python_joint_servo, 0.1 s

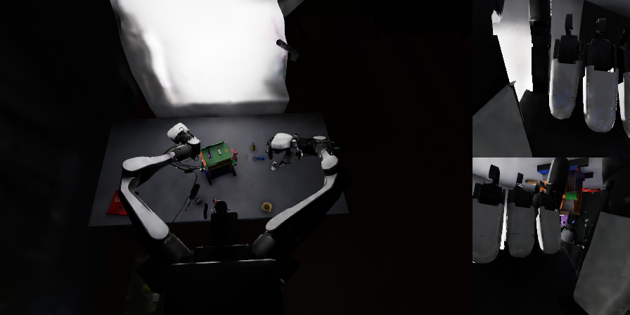R joints -52 -63 103 -58 67 9, 427 -260 72, -54 46 -71, -64 -76 -1, 39, tips 38 107 72, 42 42 78, 24 76 9, 40 74 -4, 55 73 -17. L joints 23 -87 85 74 72 -62, 566 166 62, 51 -49 -71, 70 71 1, 35, tips 32 -101 73, 32 -40 76, 19 -71 12, 33 -72 -1, 47 -71 -13. Camera -169 -33 1194, 48 -3 -88, -4 -100 1
right.servo_j([-0.909, -1.100, 1.800, -1.017, 1.168, 0.155])
right.gripper.move(0.039)
right.move_thumb(0.038, 0.107, 0.072)
right.move_index(0.042, 0.042, 0.078)
right.move_middle(0.024, 0.076, 0.009)
right.move_ring(0.040, 0.074, -0.004)
right.move_little(0.055, 0.073, -0.017)
left.servo_j([0.400, -1.517, 1.477, 1.296, 1.254, -1.076])
left.gripper.move(0.035)
left.move_thumb(0.032, -0.101, 0.073)
left.move_index(0.032, -0.040, 0.076)
left.move_middle(0.019, -0.071, 0.012)
left.move_ring(0.033, -0.072, -0.001)
left.move_little(0.047, -0.071, -0.013)

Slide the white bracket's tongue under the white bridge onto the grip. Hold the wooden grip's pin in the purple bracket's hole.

right.gripper.move(0.045)
right.move_thumb(0.038, 0.106, 0.071)
right.move_index(0.042, 0.043, 0.078)
left.servo_j([0.394, -1.512, 1.478, 1.272, 1.264, -1.084])
left.gripper.move(0.041)
left.move_index(0.032, -0.041, 0.076)
